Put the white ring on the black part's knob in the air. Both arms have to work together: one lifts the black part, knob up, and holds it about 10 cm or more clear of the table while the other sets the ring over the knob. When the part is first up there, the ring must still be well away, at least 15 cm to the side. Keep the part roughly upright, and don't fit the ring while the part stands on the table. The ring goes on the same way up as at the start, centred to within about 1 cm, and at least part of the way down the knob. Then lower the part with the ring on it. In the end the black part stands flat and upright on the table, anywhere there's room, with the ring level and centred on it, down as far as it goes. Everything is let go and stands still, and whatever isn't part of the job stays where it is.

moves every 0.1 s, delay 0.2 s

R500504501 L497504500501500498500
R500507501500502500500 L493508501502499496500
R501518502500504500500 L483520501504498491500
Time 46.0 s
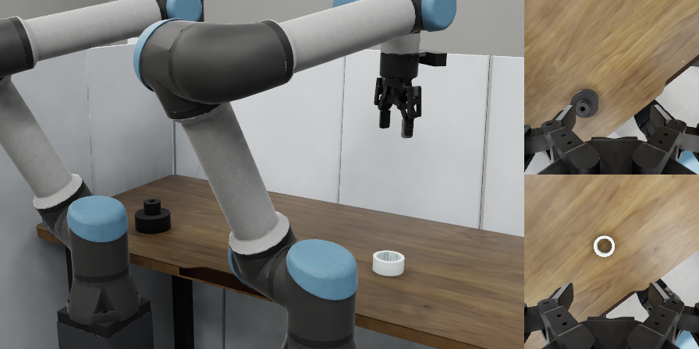C516 R568575573500600501531501405085 L458577632501600500530499405085

R501528503500506500500 L474531502506497487500
R501544506500509500500 L462546503509496480500
R501556507499512501500 L452557504511495475500
R501568509499514501500 L444566505514495471500
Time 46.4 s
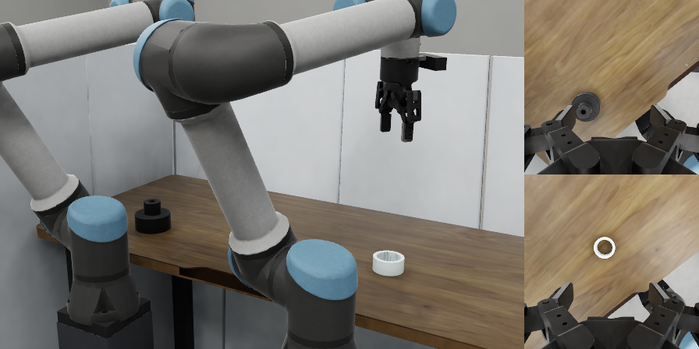C516 R568579574501600501528501404085 L455581633508600503532500405085

R502577510499516501500 L439572505515494468500
R502583510499517501500 L436575505516494467500
R502586510499518501500 L434576504517494466500
R501585510499517501500 L434575503517493466500
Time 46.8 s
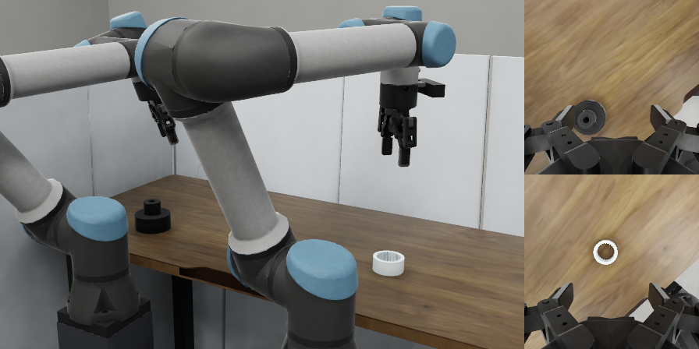C516 R569591575501600501519501402085 L445593635528595511535500406085

R501582510499517501500 L434574502517493466500
R500573508499515501500 L439567501516494469500
R500564507499513500500 L445561500514494472500
R499550505499510500500 L456548498511495478500
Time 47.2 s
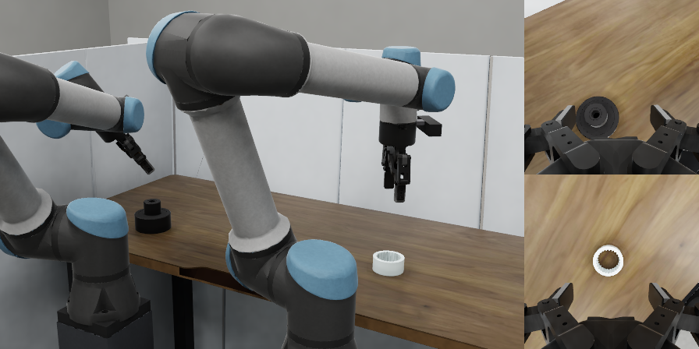C516 R570613579500600501503501400085 L428613638556579525541500409085

R499538503499507500500 L467536498508496483500
R498525501499505501500 L479524497505497489500
R498516500 L488515497503498494500
R498509499 L494509497501499497500
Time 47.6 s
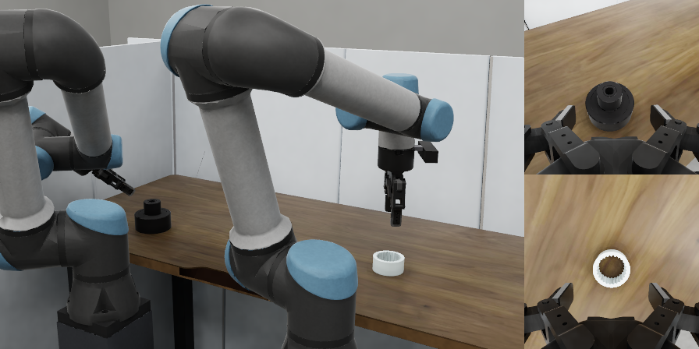C516 R571624580501600501494501400085 L417625639568565534544500410085

R498506499 L497506497
R498504499 L499504498
R498504499 L500503498
R498503499 L500502498
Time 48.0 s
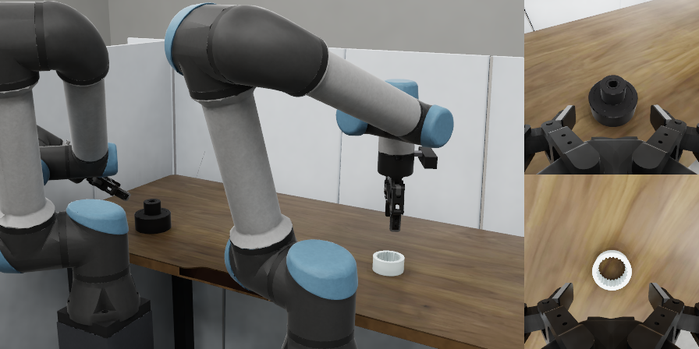C516 R571627580500600500492500400085 L414628639571561537546500411085

R499502499 L500502498
hold
hold
hold
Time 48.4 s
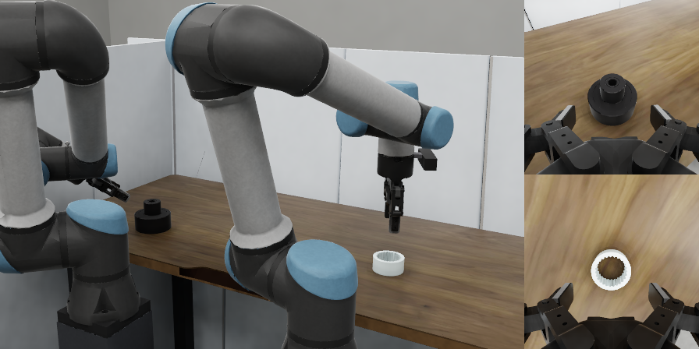C516 R570628580500600500491500400085 L414628638571560537546500411085

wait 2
R500503500 L502503501
R500506500 L503506502
R499515500 L506517504
R499523501 L509527506
R499534501 L514539509
R499543501 L517549511
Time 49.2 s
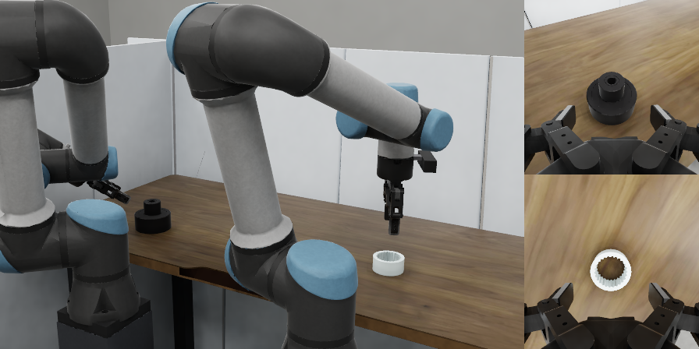C516 R570630580499600500491500400085 L415630638571560536546500411085

R499546500 L521548512
R499546500 L523545513
R499539500 L522535511
R499533500 L520526510
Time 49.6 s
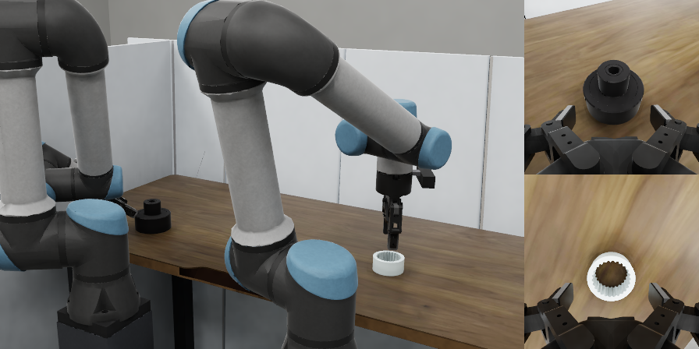C516 R570639580499600500491500400085 L419641641571561536546500411085

R499524500 L516518508
R499518500 L513512507
R500512500500500499490 L509508505
R500507500500500499490 L506505503
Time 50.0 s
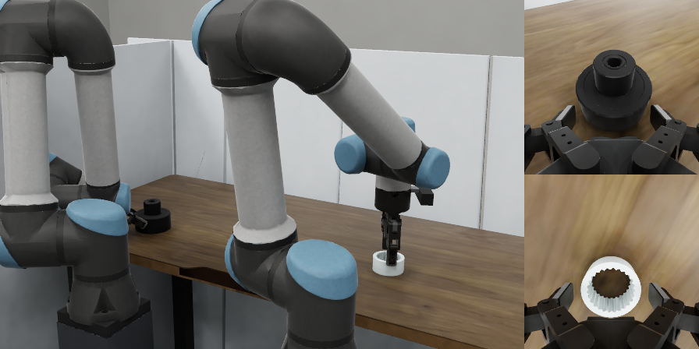C516 R570647580499600500491500400085 L423648643571561536546500411085

R500504500500500499490 L503503502
R500502500 L502501501
R500501500500500500460 L501500501501500500460
R500501500500500500460 L501500501501500500460
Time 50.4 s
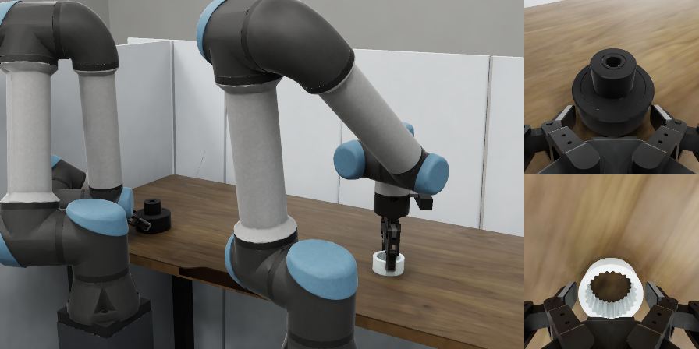C516 R570650580500600500491500400077 L425649644571560536546500411085

R500500500500500500460 L501500500501500500460
R500500500500500500460
R500500500500500500460 L500501500500500500460
R500500500500500500460 L500501500499500500460
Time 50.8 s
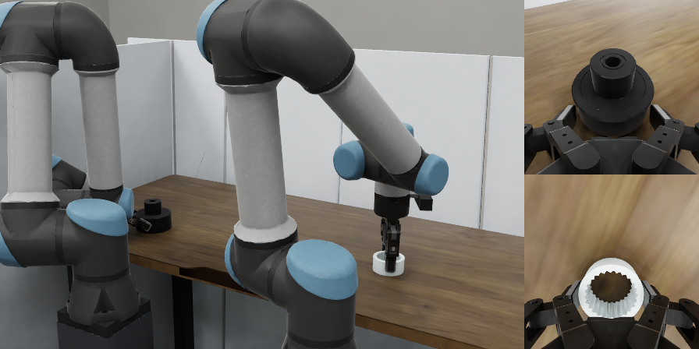C516 R570650580500600500491500400065 L425649644571560537546500411083

R500500500500500500460 L500501500499500500460
hold
R500494500 L500495500
R500488500 L499489500
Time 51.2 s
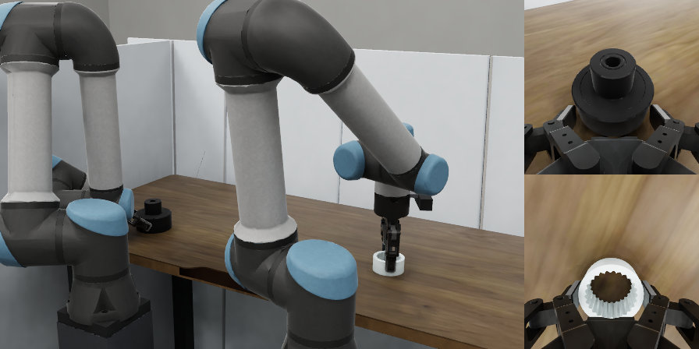C516 R570650580500600500491500400065 L425649644571560537546500411083

R499470501 L500472500
R499453503 L501456501
R492431511 L509436502500501500490
R486415518 L517420504501502500490
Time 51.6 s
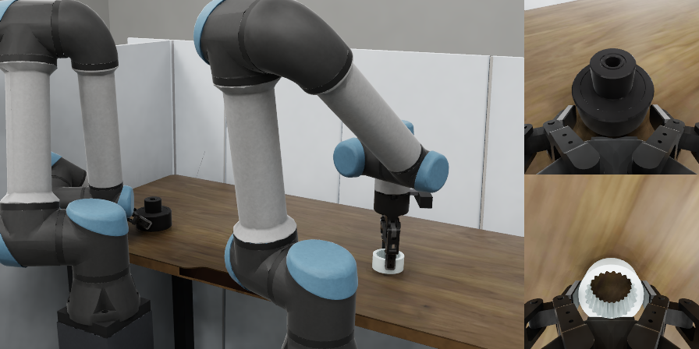C516 R570647580500600500491500400065 L425647644571560536546500411083

R474409531 L538418506501507500490
R463408542 L555421508501511500490
R452415554 L575438511501516500490
R443423563 L588454513500520499490
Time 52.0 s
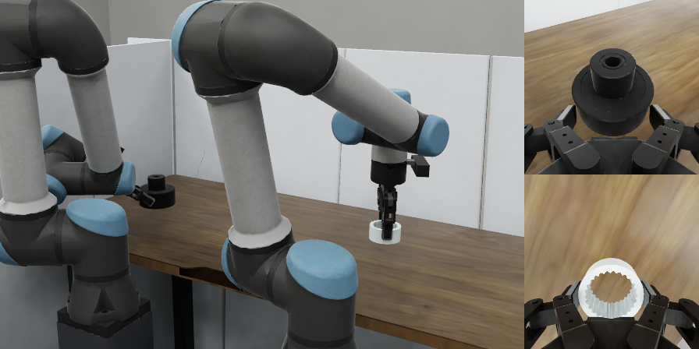C516 R567630584500600499491499400065 L430631645572560535544500410082

R437430569 L598471514500524499490
R434436573 L603482515500526499490
R432440575 L606490515501528499490
R430443577 L608494516501528499490
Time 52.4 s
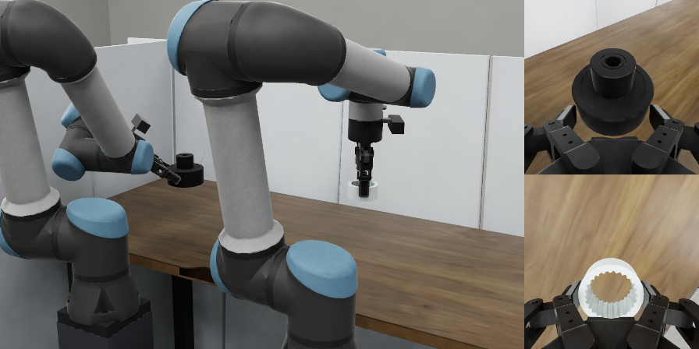C516 R557613597500600500491500400065 L446619647576560525532500405082

R429449579 L608496516501526499490
R427454581 L608497516501524499490
R425465583 L599498515501519499490
R423475584 L591498514500514499490
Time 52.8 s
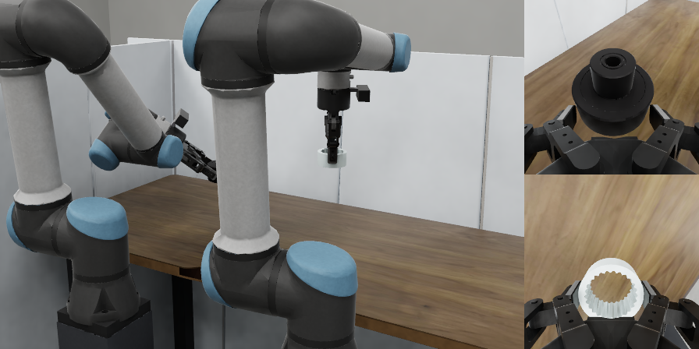C516 R541599615500600500491500400065 L471618650580560507510499400082

R427487580 L571498511500509500490
R431497575 L555498509500506500490
R444507561 L535498506500503500490
R455514548 L521497504
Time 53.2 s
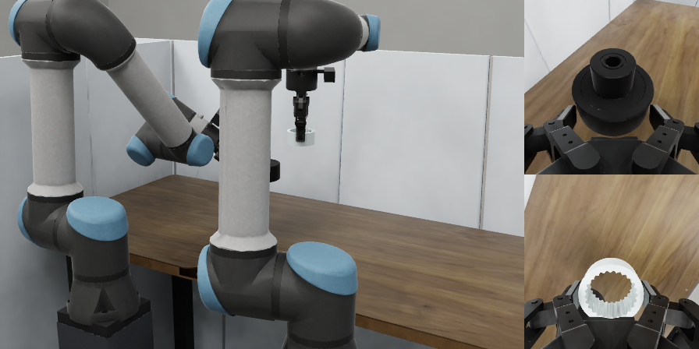C516 R522591638500600500491500400065 L497618653580559495494500400082

R470517533 L511497503
R481517521 L506497502
R490512512 L503497502
R495507507 L502497501
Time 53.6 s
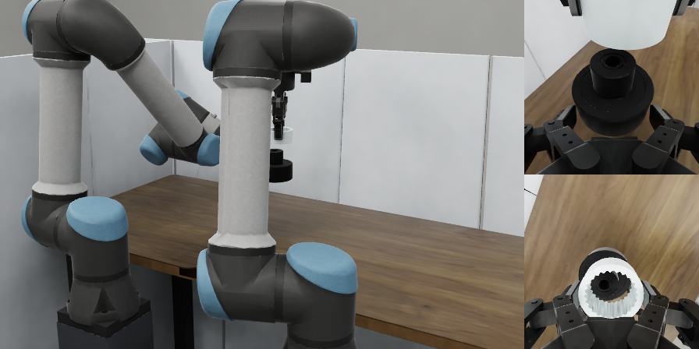C516 R511594651500600499491499400065 L503618654580559493492499400082

R497503504 L501498501
R499501502
hold
hold
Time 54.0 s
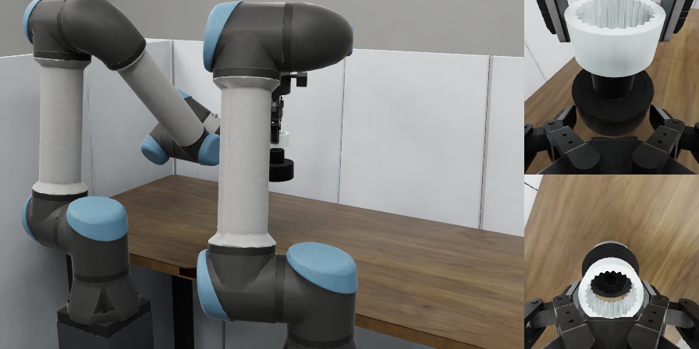C516 R509596653500600499491500400065 L504617654580559493492499400082

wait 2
R500501501
R501502501
R501505501
R501509501
R501513500
R501517500
R501519499
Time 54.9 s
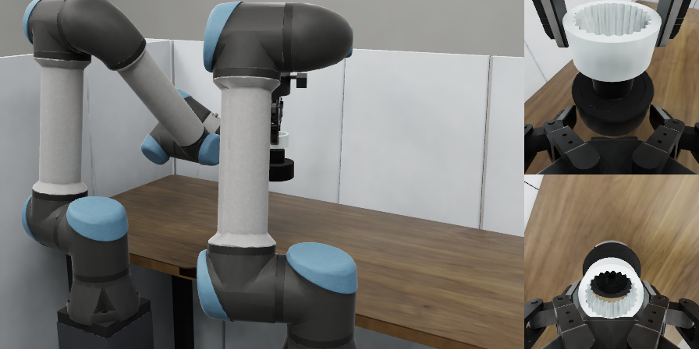C516 R509597654500600500491500400065 L504617654580559493492500400082

R501520499
R501520499
R501520499
R501516499
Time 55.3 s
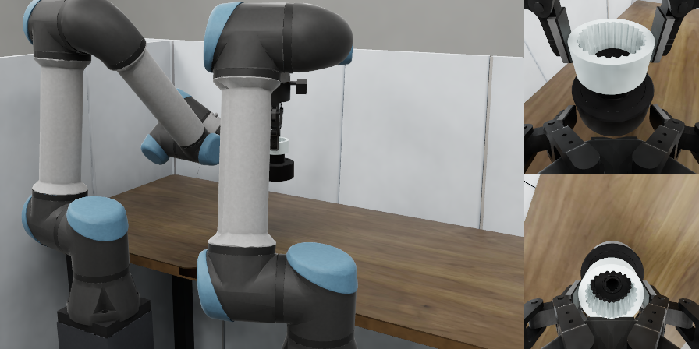C516 R509601654500600500491500400065 L504617654580559493492500400082

R501513499
R501509499
R501506499
R501504499
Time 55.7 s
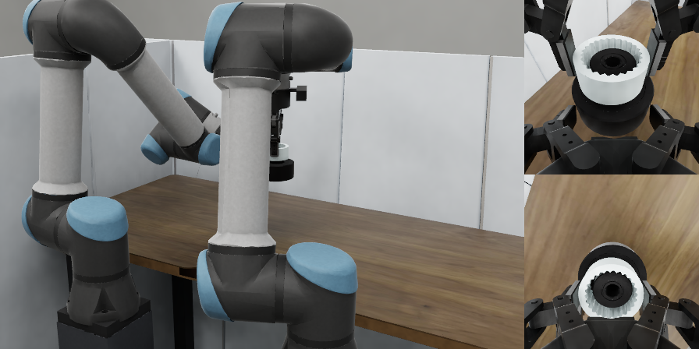C516 R509605654500600500491500400065 L504617654580559493492500400082

R501503499
R501502499
hold
hold
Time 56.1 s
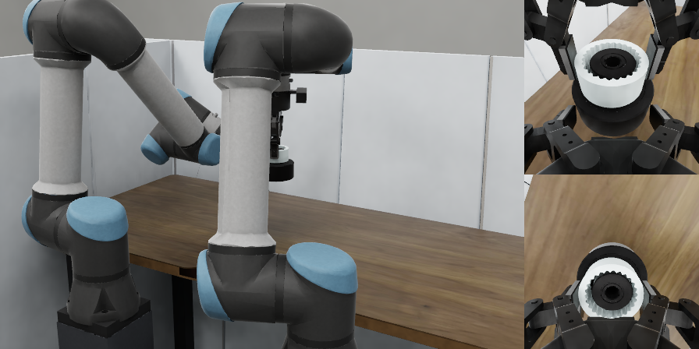C516 R509606654500600500491500400065 L504617654580559493492500400082

hold
hold
hold
R500499500500500500521
R500499500500500500521
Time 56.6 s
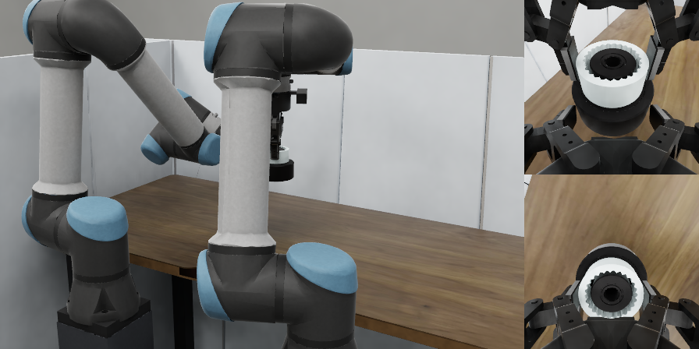C516 R509607653500600500492500400065 L504617654580559493492500400082

R500498500500500500521
R500498500500500500521
R500494501500500500518 L500503500
R500490501 L500507500
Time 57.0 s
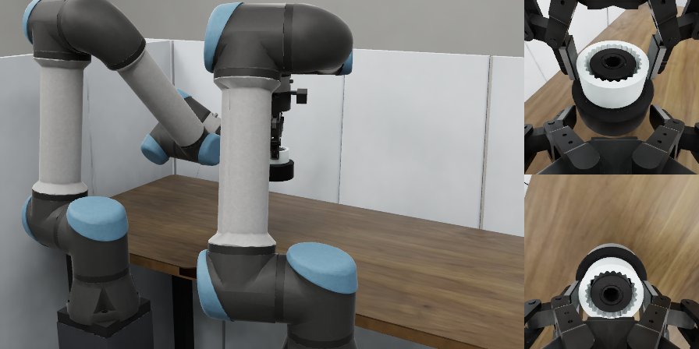C516 R509607653500600500492500400075 L504617654580559493492500400082

R501479500 L500518500
R502470499 L500528500
R511462489 L500542500
R520457480 L500554500
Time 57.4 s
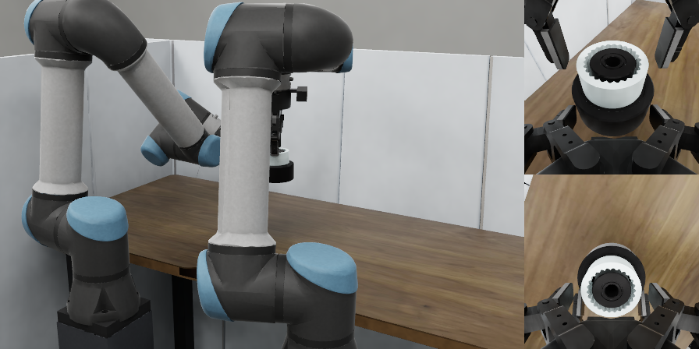C516 R509605653500600499492499400085 L504619654580559493492500400082

R531463468 L500561500
R539471459 L500566500
R540480457 L500561500
R539487458 L500555500
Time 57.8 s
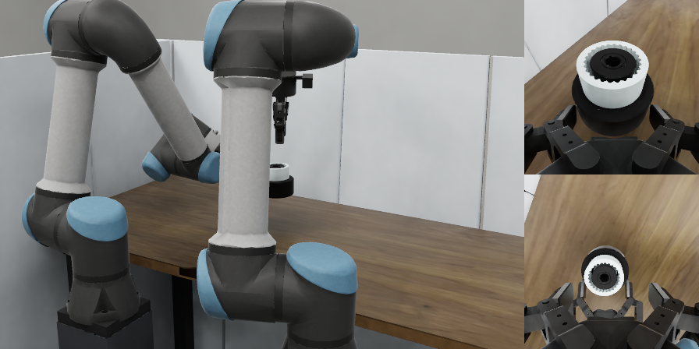C516 R514596649500600499492499400085 L504630654580559493492500400082

R531492466 L499544500
R524495473 L499536499
R515497482 L499526499
R508498489 L500519499
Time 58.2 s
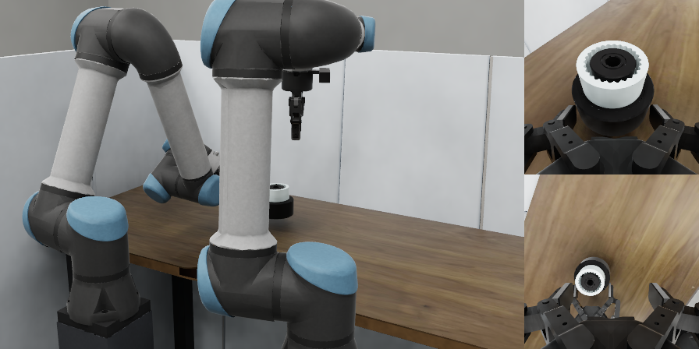C516 R522592640500600499491500400085 L504642654580559493492500400082

R504499494 L500513500
R502499496 L500508500
R501500498 L500505500
L500503500
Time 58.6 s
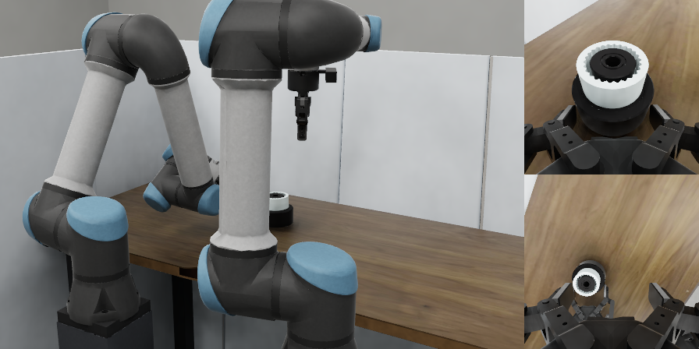C516 R525591637500600500491500400085 L504648654580559493492500400082

hold
hold
L500501500500500500514
hold
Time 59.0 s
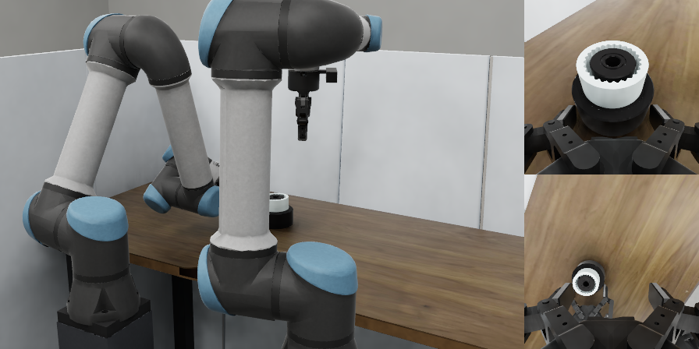C516 R525591636500600500492500400085 L504649654580559493492500400082

L497499500
L494496500
L487490501
L480484501
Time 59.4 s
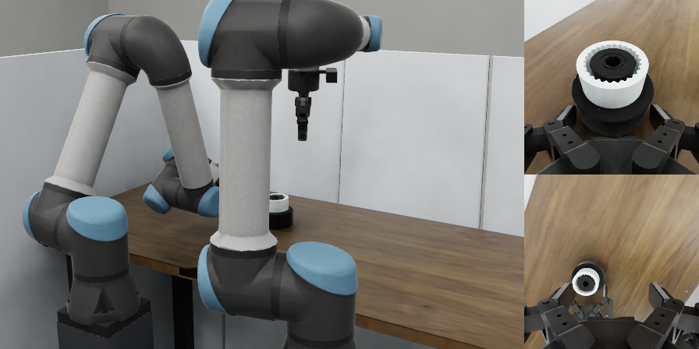C516 R525592636500600500492500400085 L503649654580559493492500400084

L474473501
L470463501
L471459501
L474458501
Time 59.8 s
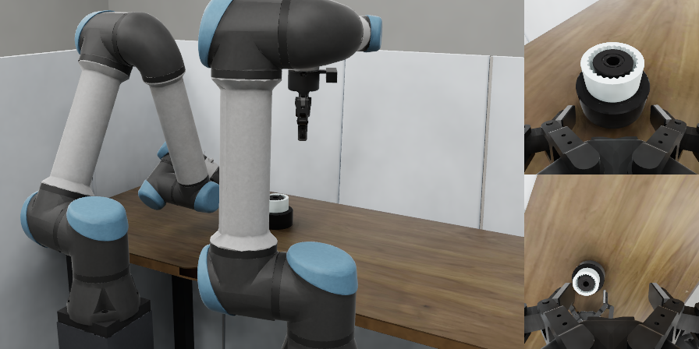C516 R525591636500600500492500400085 L499646654580559493492500400085

L480465501
L485472500
L490481500
L494488500
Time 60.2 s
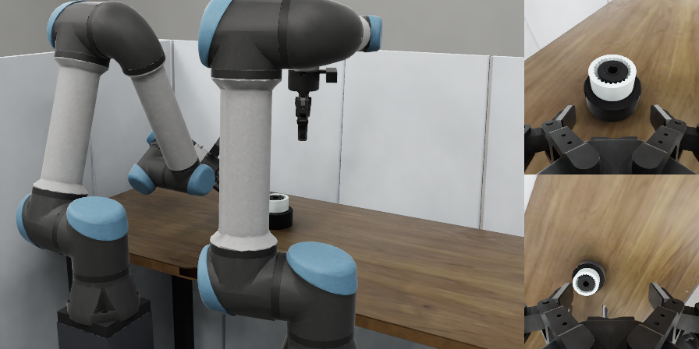C516 R525591636500600500492500400085 L493637655580559493492500400085

L497493500
L499495500
L500497500
L500497500
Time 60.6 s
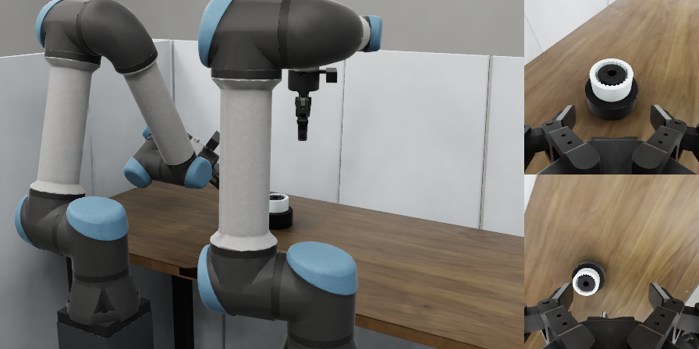C516 R525591636500600500492500400085 L491634655580559493492499400085

L500498501
hold
hold
hold
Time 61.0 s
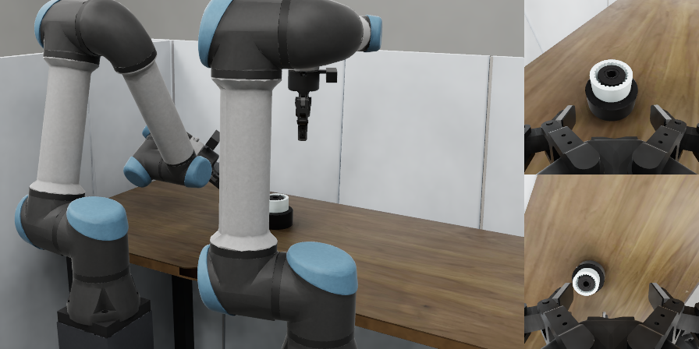C516 R525591636500600500492500400085 L491633655580559493492499400085

hold
hold
hold
hold
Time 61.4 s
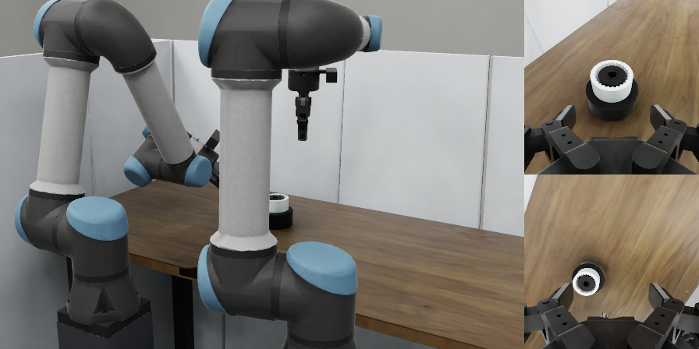C516 R525591636500600500492500400085 L491633655580559493492500400085

hold
hold
hold
hold
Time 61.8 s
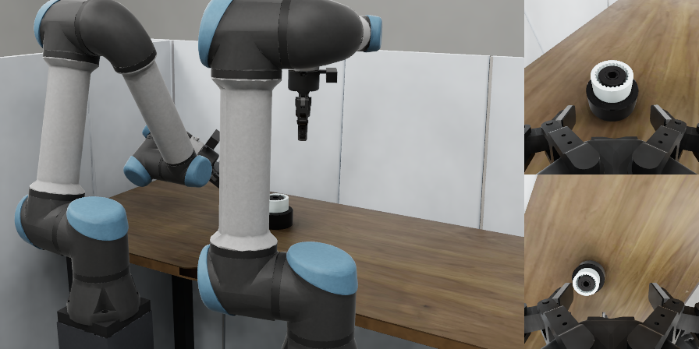C516 R525591636500600500492500400085 L491633655580559493492500400085

hold
hold
hold
hold
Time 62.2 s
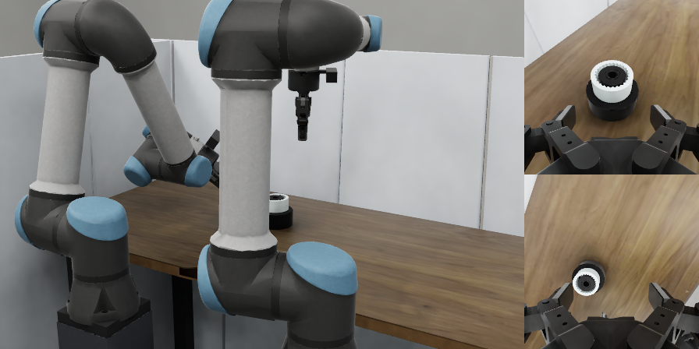C516 R525591636500600500492500400085 L491633655580559493492500400085

done
